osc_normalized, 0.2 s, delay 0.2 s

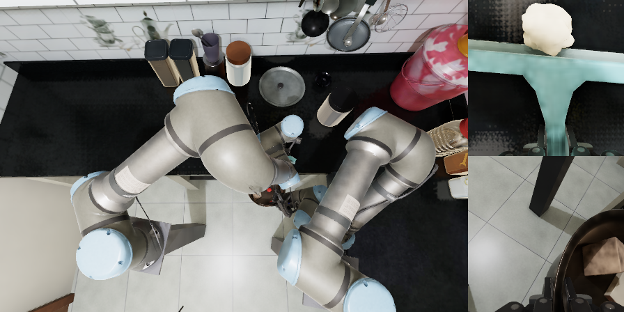R 240 -151 -134, -16 53 -83, 74 62 26, 12. L 540 -152 24, 21 -6 -97, 27 96 0, 19. Camera 137 -3 1021, 27 8 -96, 17 -98 -3

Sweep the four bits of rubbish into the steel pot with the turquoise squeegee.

[0.000, 0.000, 0.000, 0.000, 0.000, 0.000, 1.00, -0.066, 0.024, -0.003, 0.000, 0.000, 0.000, 1.00]
